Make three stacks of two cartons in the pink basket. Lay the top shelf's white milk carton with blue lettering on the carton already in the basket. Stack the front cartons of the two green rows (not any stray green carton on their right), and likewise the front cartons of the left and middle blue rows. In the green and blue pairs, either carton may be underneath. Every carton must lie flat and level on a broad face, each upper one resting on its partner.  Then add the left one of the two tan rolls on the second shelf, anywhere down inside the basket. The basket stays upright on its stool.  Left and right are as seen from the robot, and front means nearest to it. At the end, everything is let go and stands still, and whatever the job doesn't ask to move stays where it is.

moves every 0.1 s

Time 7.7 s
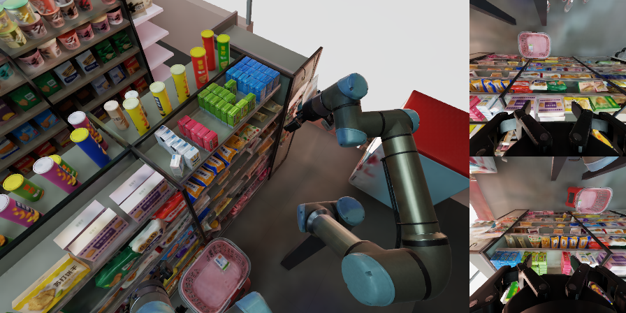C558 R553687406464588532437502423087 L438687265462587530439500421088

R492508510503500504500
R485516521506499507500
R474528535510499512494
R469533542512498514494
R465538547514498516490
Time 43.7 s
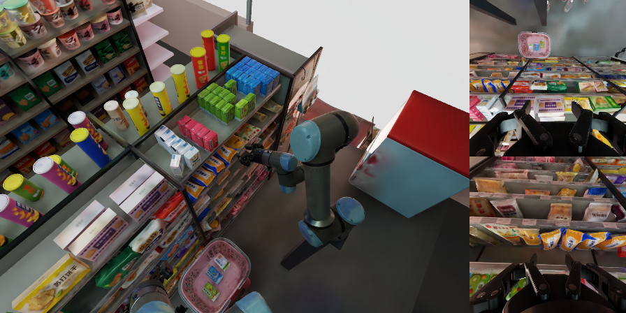C558 R508769429434553553439503421068 L438687265462587530439500421088

R519449555509499509495
R520449555509499509495
R520449555509500509495
R520449555509500510500
R519449555509500509500
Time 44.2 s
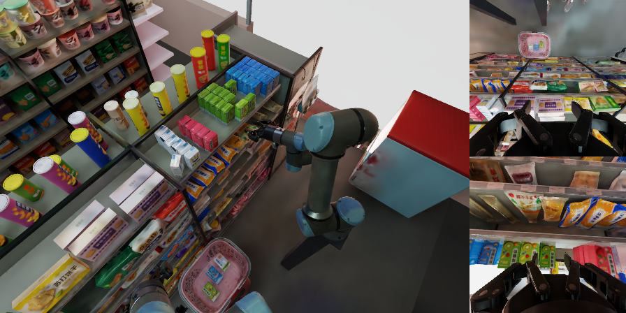C558 R517746454427535558439505421063 L438687265462587530439500421088

R519449555509499509500
R517453550508499508500
R516458545507499508500
R510477526504500505500
R505490511
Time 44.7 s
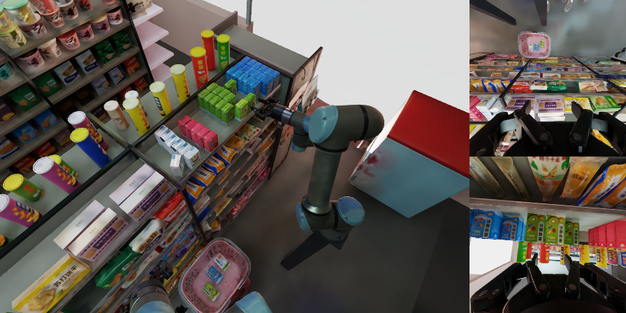C558 R523729473423521560440507421063 L438687265462587530439500421088

hold
hold
hold
R491502506
R481504514
R472506521
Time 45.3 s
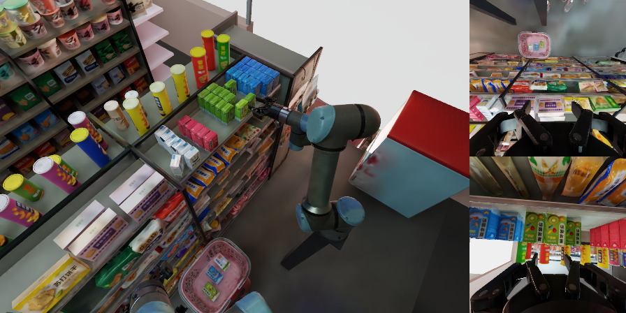C558 R519730476423520561439507421063 L438687265462587530439500421088

R470507523
R471508521
R474510520
R485511512
R493513505
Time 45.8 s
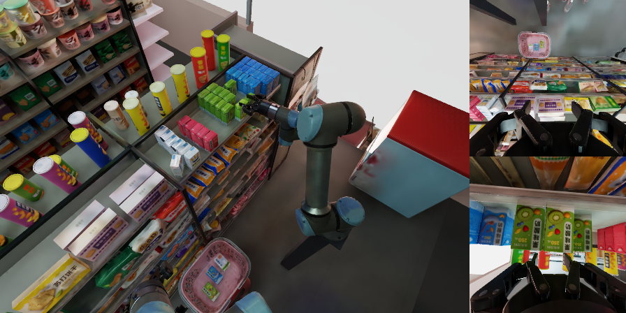C558 R509734484423520561439507421063 L438687265462587530439500421088

R499508500
R499504499
R498503497
R496502495
R493502491
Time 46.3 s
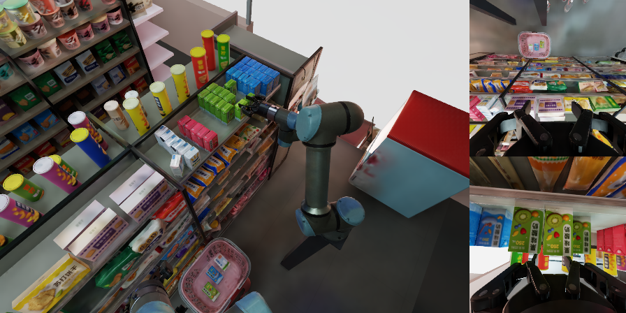C558 R508735483423520561439507421063 L438687265462587530439500421088

R491502488
R490502485496501501500
R489502485494501503500
R493502490493502504500
R496500495494501505500
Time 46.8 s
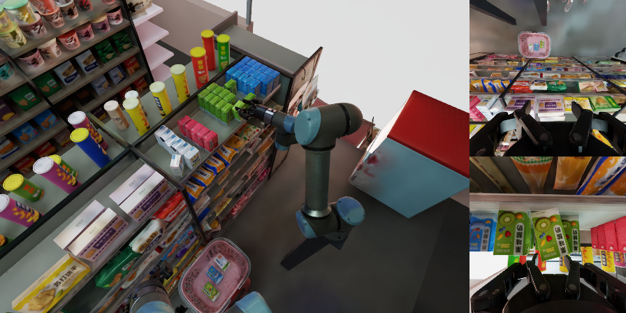C558 R504735478423521561438500422063 L438687265462587530439500421088

R499500498497501503510
R499500498499500501510
R500501500501500499509
R500503500
R500504500
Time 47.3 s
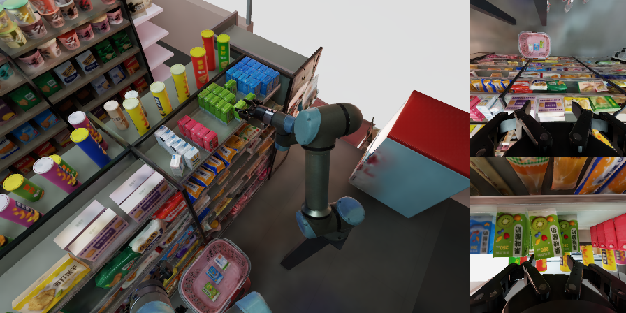C558 R504736477423521561438498422072 L438687265462587530439500421088

R500505500501500499500
R500504500
R500502499
R499501499
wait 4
R500505500502499502500
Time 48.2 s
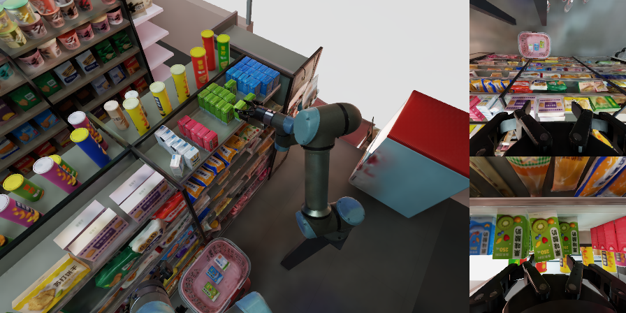C558 R503737477423521561438499422072 L438687265462587530439500421088

R500509500504499503500
R501516499505500506500
R501518499506500507500
R502521499506500508500
R502520499506500508500
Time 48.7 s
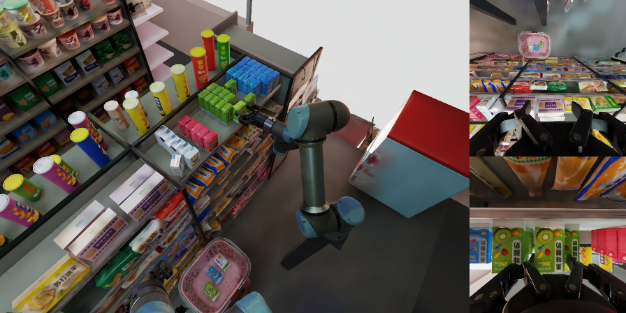C558 R504744477422508562438500421072 L438687265462587530439500421088

R501515499504500506500
R501510500503500504500
R501503501501500502472
R501501501501500501472
R500499500500500500473
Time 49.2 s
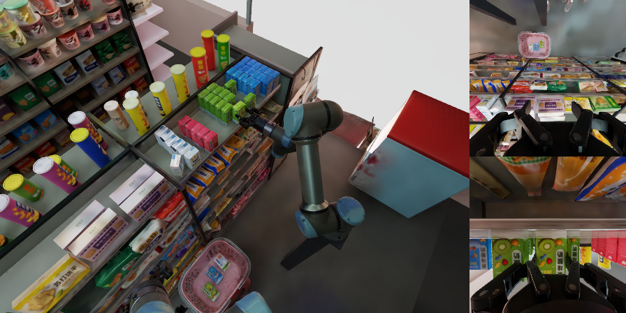C558 R504748477421502562438500421062 L438687265462587530439500421088

R500499500500500500482
R501498500500500500483
R501498500500500500483
R501486499
R501473499
R507464490499500499490
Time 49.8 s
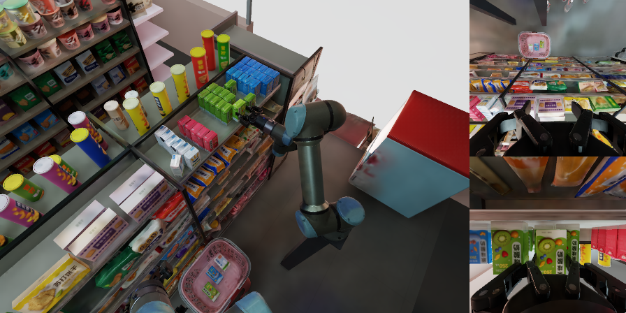C558 R504742476421503562438499421062 L438687265462587530439500421088

R513464481498500497490
R525480460494500493490
R533495446492500489490
R533512435490500487490
R527516434490500486490
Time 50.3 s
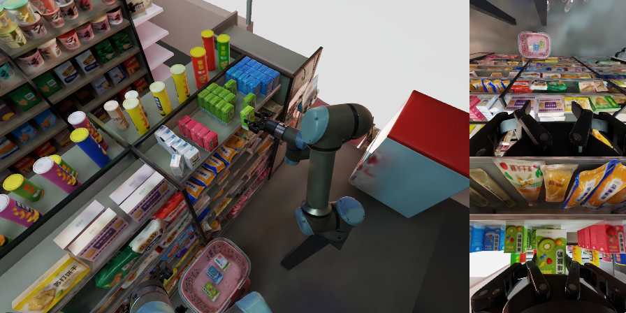C558 R516738455423521560438499421062 L438687265462587530439500421088

R512527434490500486490
R503534436489500486490
R489542441490500487490
R483545445490500487490
R477548447490500487490
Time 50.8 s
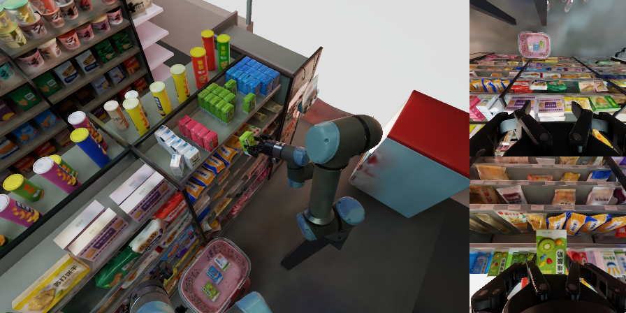C558 R514755428430546555438500421062 L438687265462587530439500421088

R477550447490500487490
R477550448490500488490
R477550448490500488490
R477549448490500488490
R476549448491500488490
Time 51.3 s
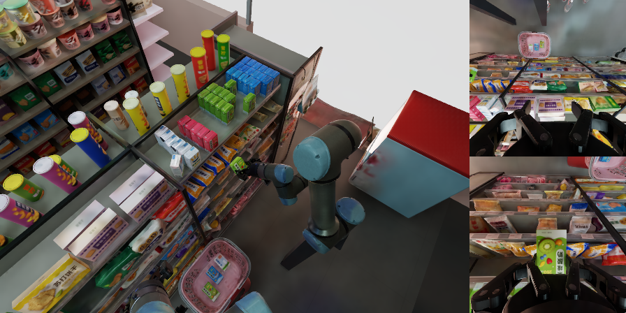C558 R503778403442567546438500421062 L438687265462587530439500421088

R477549448492500489490
R477549448492500490490
R478548447493501492490
R478548447493501492490
R478549447494501493490
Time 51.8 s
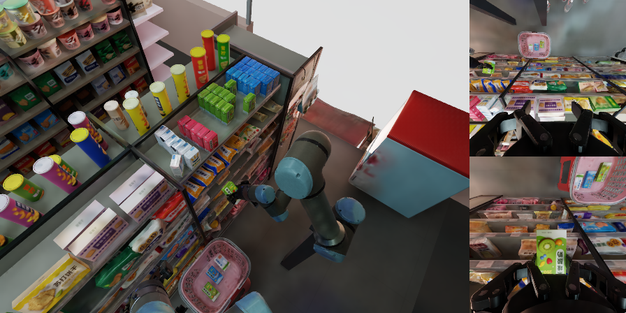C558 R493800379453580537438500422062 L438687265462587530439500421088

R478549447495500494490
R479549447496500495490
R480548446496500495490
R480548447497501496490
R480548446497501497490
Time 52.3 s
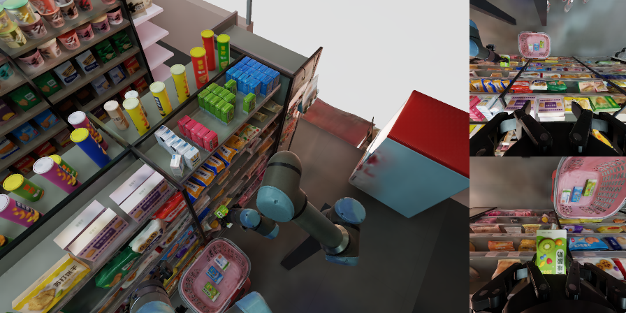C558 R483822355460586532437500422062 L438687265462587530439500421088

R480548446498501498490
R481548446498501497490
R481548446498501497490
R481548446498501497490
R480548446497501498490
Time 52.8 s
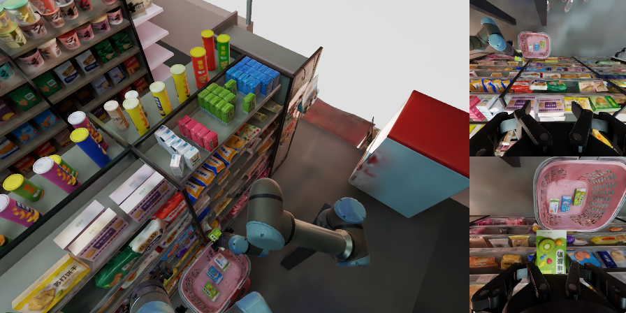C558 R474844330464588530436500423062 L438687265462587530439500421088

R480549446498501497490
R480549447498501497490
R481548446498500497490
R481548446497501498490
R481548446498501498490
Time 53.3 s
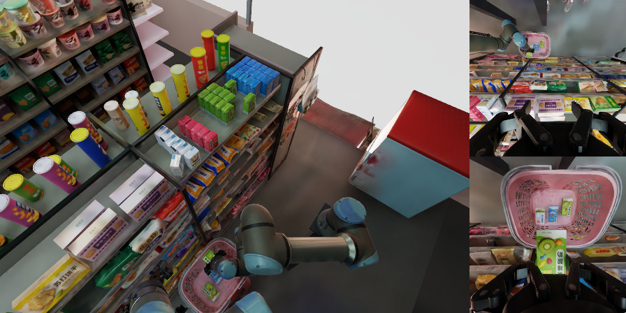C558 R465866305468591526436499424062 L438687265462587530439500421088

R481548447498501497490
R482548448498500497490
R484541455498500497490
R487535461
R493519479
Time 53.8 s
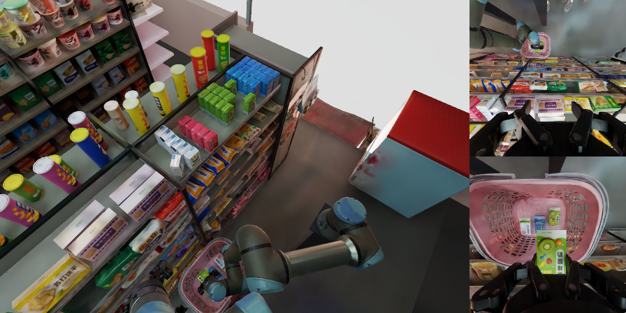C558 R458885284471593524435500424062 L438687265462587530439500421088

R497509491
hold
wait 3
R501512497495501497490
R501523493492500493490
R502542487485500488490
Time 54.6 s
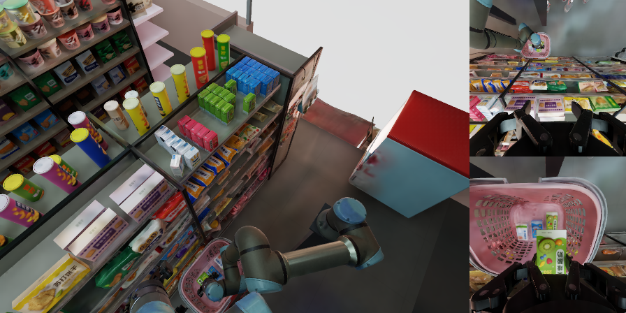C558 R458891281477596518435498424062 L438687265462587530439500421088

R501552483483498485490
R502563482482499485490
R502565483484499486490
R502567489489499491490
R501568494493499494490
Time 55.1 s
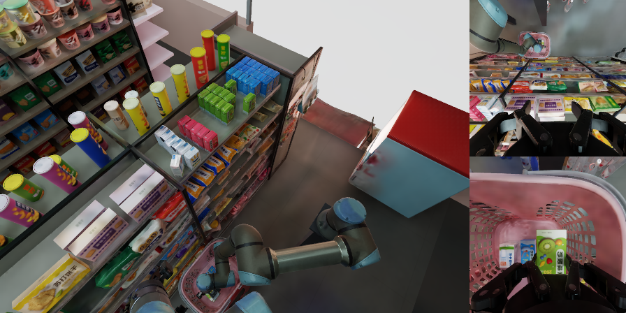C558 R458920275496600495435493424062 L438687265462587530439500421088

R501566498497499498490
R501563499
R501550499
R501540500
R501525500
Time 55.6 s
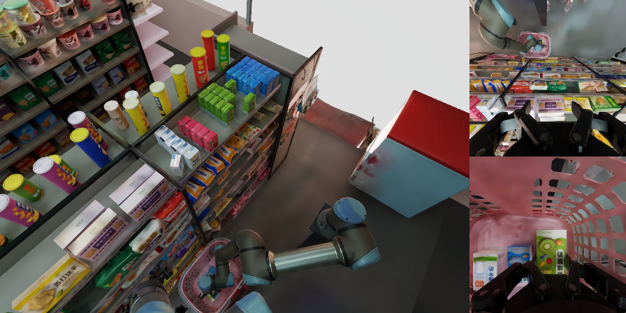C558 R458944274497600493436493424062 L438687265462587530439500421088

R501519500
R501510500
R500505500
R501501500500500500514
R501500499500500500511
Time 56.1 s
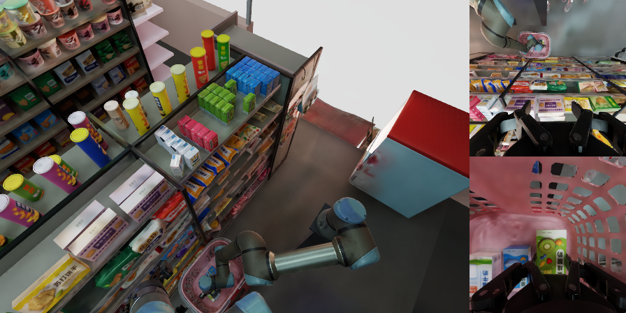C558 R458947274497600493436493424065 L438687265462587530439500421088

R501500499500500500511
hold
hold
hold
hold
R500485500
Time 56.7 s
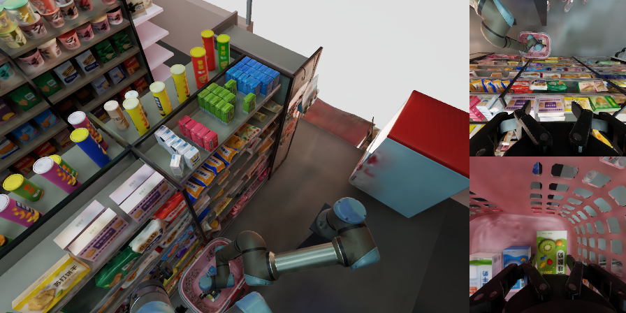C558 R459947274498600493436493424072 L438687265462587530439500421088

R499470500
R498446500
R496434500
R498425500
R497424500
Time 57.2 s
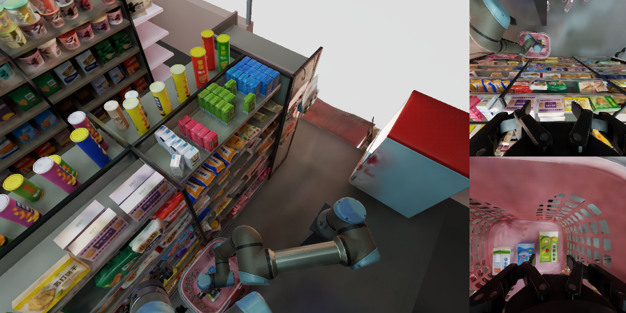C558 R459922274498600493436493424072 L438687265462587530439500421088

R498423501
R498422502
R502424510501500502500
R505426517502500502500
R511433532504500504500
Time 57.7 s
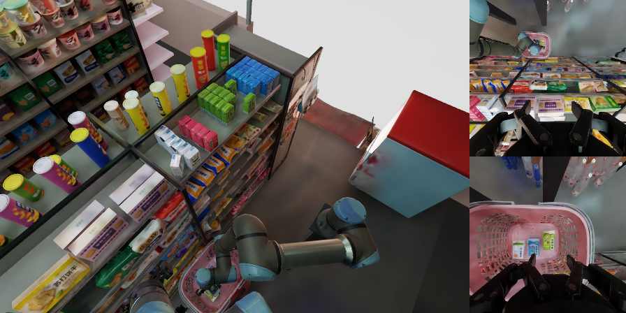C558 R461888278496600494436493424072 L438687265462587530439500421088

R513438541505500505500
R519449552506500507500
R521455556506500507500
R523460560506500507500
R522460561507500507500
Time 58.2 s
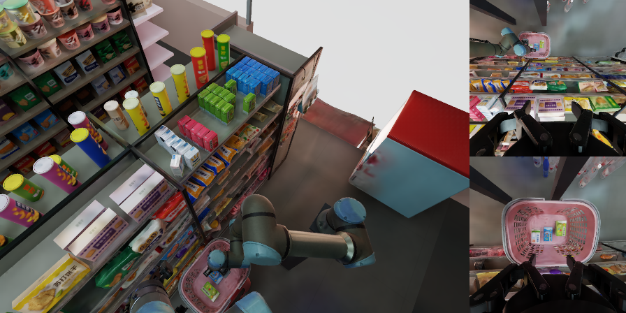C558 R471866302486599504436494423072 L438687265462587530439500421088

R523460561507499507500
R524460562507499507500
R524460562507499508500
R524461562507500508500
R524461561507500508500
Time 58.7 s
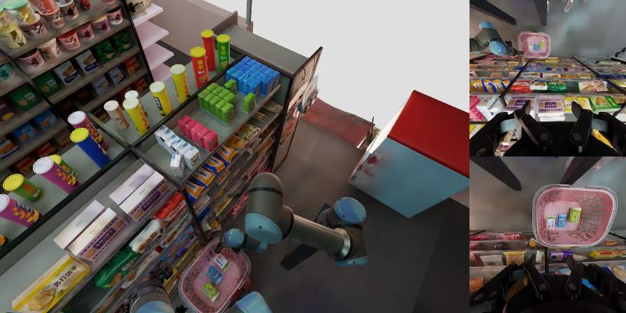C558 R482848330474596514438495422072 L438687265462587530439500421088

R524461561507500507500
R524461561507500507500
R524461561507500507500
R524461561507500507500
R524461561507499507500
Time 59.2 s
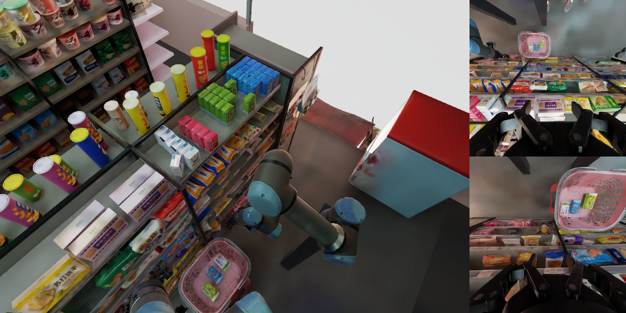C558 R493831358464590524438497422072 L438687265462587530439500421088

R524461561507499507495
R525461561507499507495
R525461561507500507495
R525461561507500508500
R524461561507500508500
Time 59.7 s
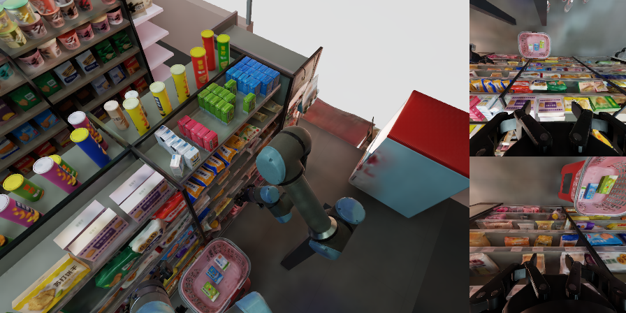C558 R505813386454582534439498421068 L438687265462587530439500421088

R525461561507500507500
R525461562507500507500
R525461562507500507500
R525461561507499507500
R525461561507499507500
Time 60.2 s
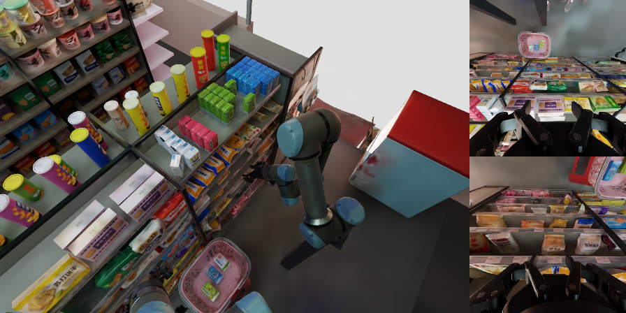C558 R516796414445572542439500420068 L438687265462587530439500421088

R526461561507499507500
R525461561507500508500
R525460561507500507500
R525461561507500507500
R526460562508500507500
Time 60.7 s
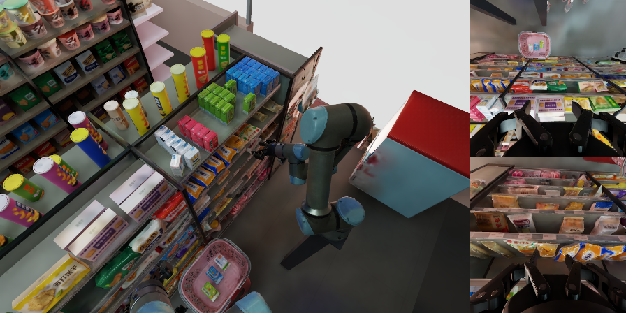C558 R528778441437561549440501420068 L438687265462587530439500421088

R526461562508500507500
R526460562507500507500
R526461561507499507500
R526460561507499507500
R526461560508500507500
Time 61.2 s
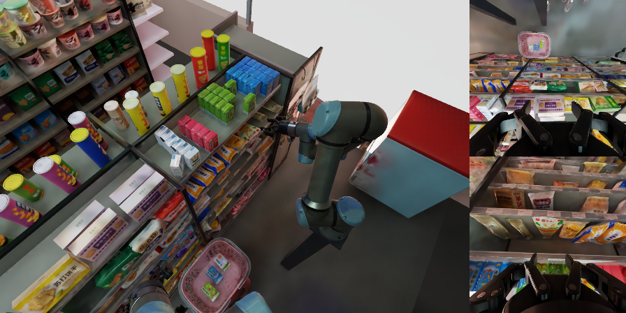C558 R539761469431547554440503420068 L438687265462587530439500421088

R526460561507500507495
R526461561507500507495
R526462561506500507495
R526463560507500507500
R526462560507500508500
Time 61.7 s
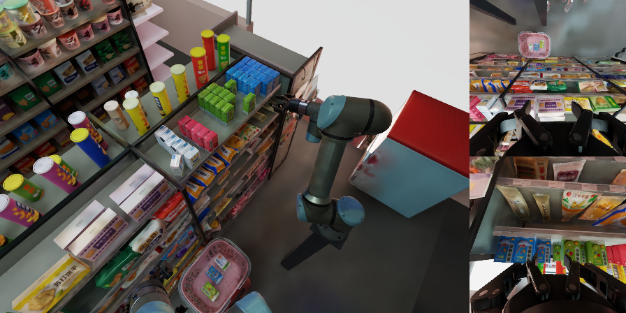C558 R551743497426533559439506421063 L438687265462587530439500421088

R526462560507499507500
R524465556506500507500
R523467553506500506500
R514481531503500504500
R507492514
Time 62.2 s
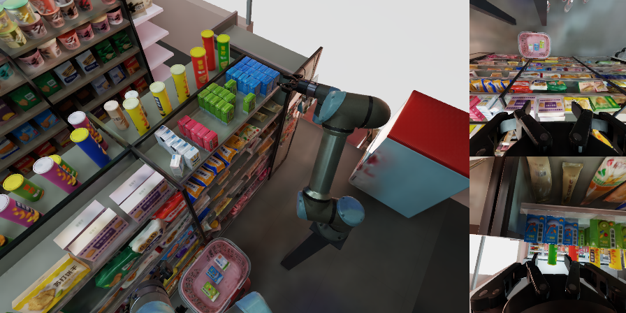C558 R560729518423521561439507421063 L438687265462587530439500421088

hold
hold
hold
R491501507
R482502514
R472505521
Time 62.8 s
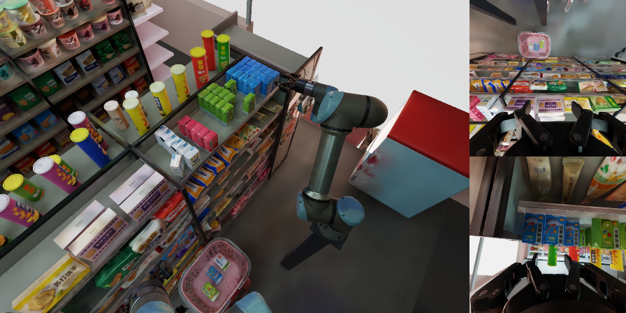C558 R556730522423521561439507421063 L438687265462587530439500421088

R470506523
R471508522
R474509520
R485512512
R492513505
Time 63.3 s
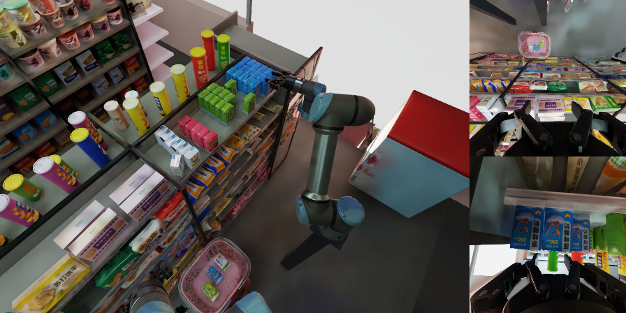C558 R546734530423521561439507421063 L438687265462587530439500421088

R499509500
R499505500
R498502497
R496502495
R493502491
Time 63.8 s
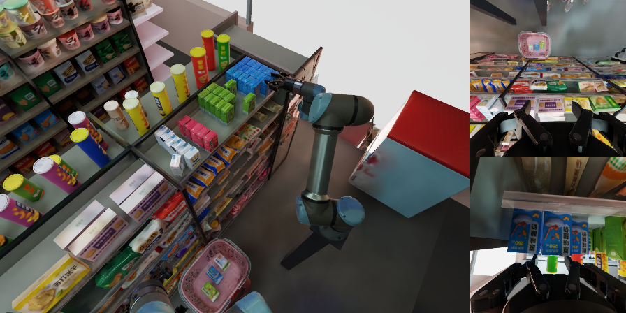C558 R545735529423521561439507421063 L438687265462587530439500421088

R491502489
R490502486498501502500
R490501486495501504500
R493501490494502505500
R495500495494501504500
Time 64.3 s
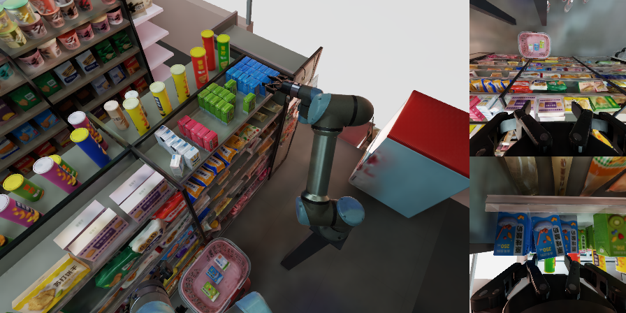C558 R541735524423521561438500422063 L438687265462587530439500421088

R498500498497501502510
R499500499498500501510
R499501499500500500509
R500501500
R500503500501500499500
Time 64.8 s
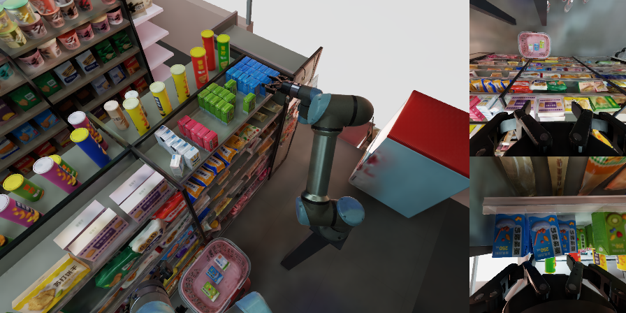C558 R541736523423521560438498422072 L438687265462587530439500421088

R500505500
R500505500
R499504499
R499502499
R499502500
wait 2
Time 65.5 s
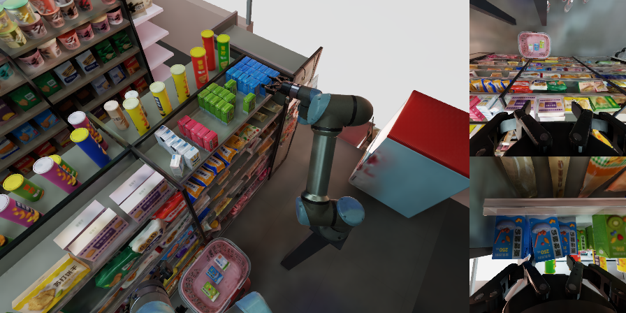C558 R541737523423521561438499422072 L438687265462587530439500421088

hold
hold
R500505500503500501500
R500509499504500503500
R501516499506500506500
R502519499506500507500
